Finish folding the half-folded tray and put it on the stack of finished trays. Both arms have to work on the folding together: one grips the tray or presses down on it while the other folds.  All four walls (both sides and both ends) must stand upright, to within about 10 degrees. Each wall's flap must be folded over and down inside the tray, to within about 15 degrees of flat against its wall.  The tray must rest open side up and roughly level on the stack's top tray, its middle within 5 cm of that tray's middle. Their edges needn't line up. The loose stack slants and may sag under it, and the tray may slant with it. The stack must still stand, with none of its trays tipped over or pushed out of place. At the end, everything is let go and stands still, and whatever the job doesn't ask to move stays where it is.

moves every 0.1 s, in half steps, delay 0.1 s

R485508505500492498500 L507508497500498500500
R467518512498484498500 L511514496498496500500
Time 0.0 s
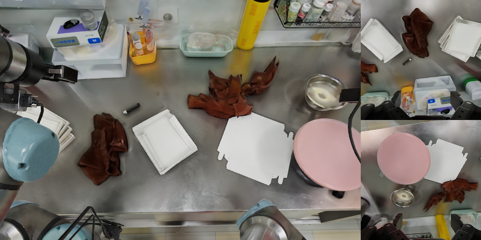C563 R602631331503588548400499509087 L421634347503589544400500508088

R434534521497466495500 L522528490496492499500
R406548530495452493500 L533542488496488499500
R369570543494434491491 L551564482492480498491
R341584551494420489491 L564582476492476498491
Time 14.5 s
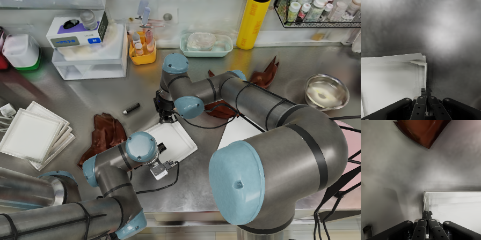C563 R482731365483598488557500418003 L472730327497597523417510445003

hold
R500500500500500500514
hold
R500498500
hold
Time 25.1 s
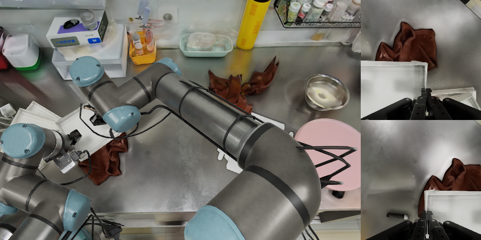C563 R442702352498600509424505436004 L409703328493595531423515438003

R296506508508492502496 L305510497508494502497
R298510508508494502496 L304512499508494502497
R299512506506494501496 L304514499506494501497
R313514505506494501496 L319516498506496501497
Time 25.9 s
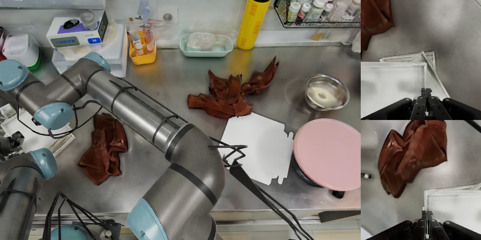C563 R396704354497599514427507432004 L364706328490593536426517435003

R461508500 L462506498
R480506500 L480504500
R490506500 L490502500
R494504501 L496500499
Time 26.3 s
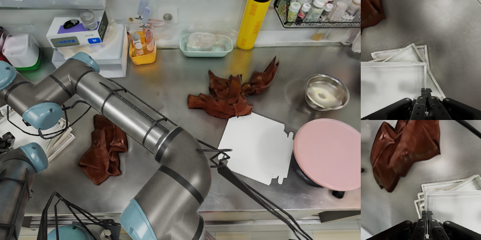C563 R388704354496599514427507432004 L357707328490593536426518435003

R496504499
R498504500
hold
hold
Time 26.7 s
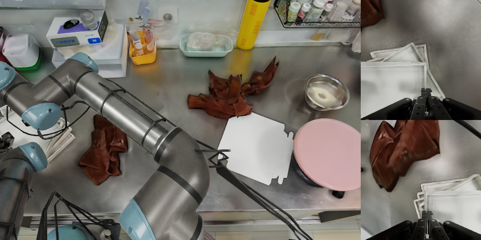C563 R387705354497599514427508432004 L356707328490593536426518435003

hold
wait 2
R500508502 L500508500
R500516502 L500516502
R500524502 L500528502
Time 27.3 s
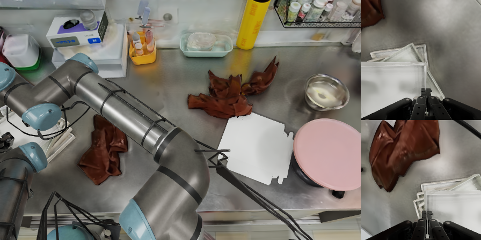C563 R387705354497599515427508432004 L356707328490593536426518435003

R500532502 L500536502
R500534502 L500536502
R499534504 L500534502
R500528502 L500528502
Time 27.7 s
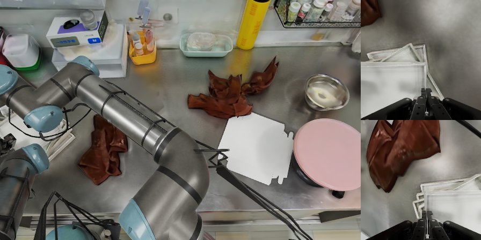C563 R387709354497599515427508432004 L356710328490593536426517435003

R500522502 L500522502
R500516502 L500514502
R500510502 L500510502
R500506500 L500506500
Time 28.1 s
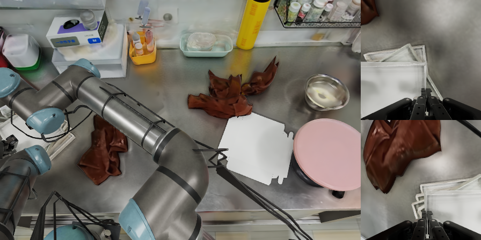C563 R387711354497599515427508432004 L356713328490593536426517435003

hold
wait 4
R500504500
R500506500 L500502500
R500504500500500500514 L502502502500500500514
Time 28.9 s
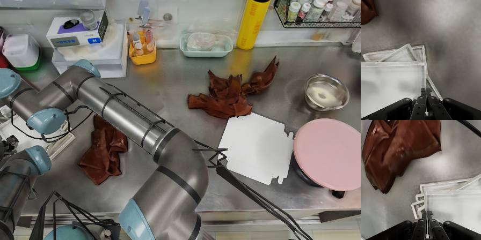C563 R387712354497599515427508432004 L356714328490593536426518435003

R498504498 L503500505
L503500505500500500505
R498500498 L503498505500500500505
R498500500500500500507 L502498502500500500510
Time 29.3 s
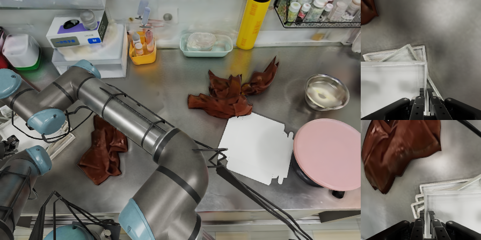C563 R387712354496599514427507432014 L356714329490593536426518435013

R498498500
R498486498 L500486498500500502507
R499474496 L500472498502500502512
R506440493 L502436492502500502509
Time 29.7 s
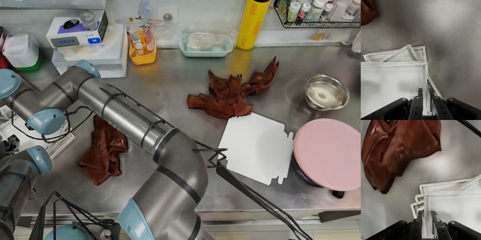C563 R387712354497599514427507432018 L356714329490593536426518435016

R511408488 L502404488
R534372493502500500508 L504364480500498500508
R556346497502500500508 L505336475500498500507
R573344505502500500511 L506328473500498500509
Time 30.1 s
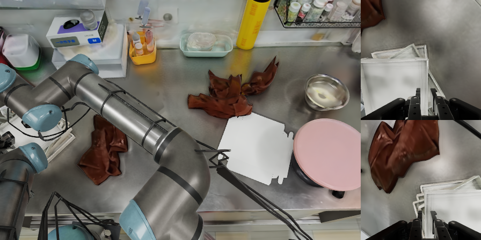C563 R388704353497599514427507432018 L357704327490593536426518435021

R585352511502500500511 L506328473500500500507
R575380511500500500506 L505358476500500500506
R561404510 L504388480
R541436508 L503426486
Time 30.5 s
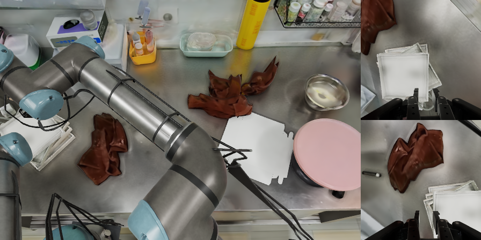C563 R397687353497599515427508432028 L357684325490593536426518435029

R525460505 L502454490
R516476503 L501474494
R510486502 L498486498
R505490503 L498492500
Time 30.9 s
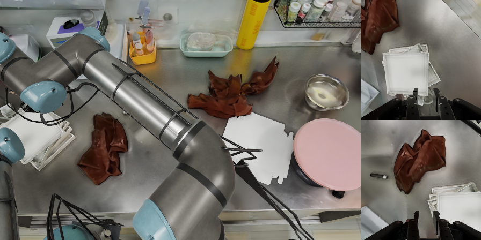C563 R400682354497599514427508432029 L358678323490593536426518435030

R504492503 L498494500
R504494503 L498496500
R502494502
R502496502
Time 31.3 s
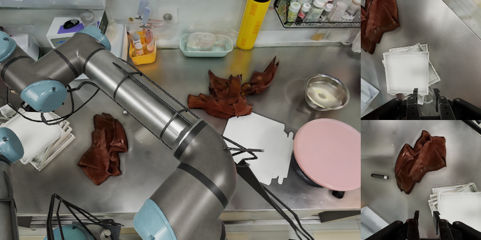C563 R401681354497599514427508432029 L358677323490593536426518435030

hold
hold
hold
hold
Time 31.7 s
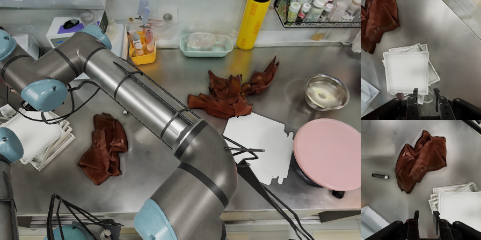C563 R401680354497599514427508432029 L358677323490593536426518435030

hold
hold
hold
hold
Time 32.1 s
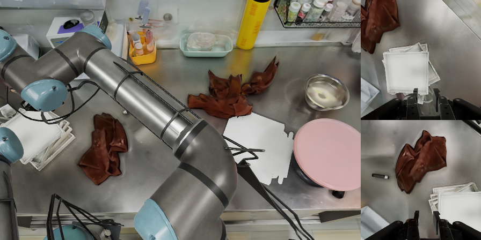C563 R401680354497599514427508432029 L357677323490593536426518435030

hold
hold
hold
hold
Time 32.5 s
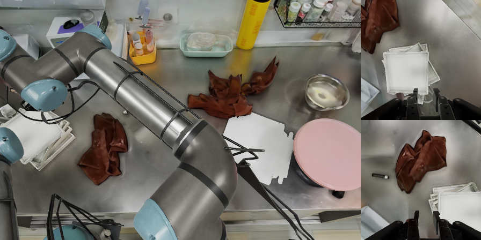C563 R401680354497599515427508432029 L357677323490593536426518435030

hold
hold
hold
hold
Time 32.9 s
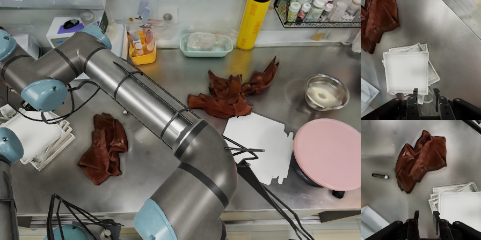C563 R401680354497599515427508432029 L357677323490593536426518435030

done
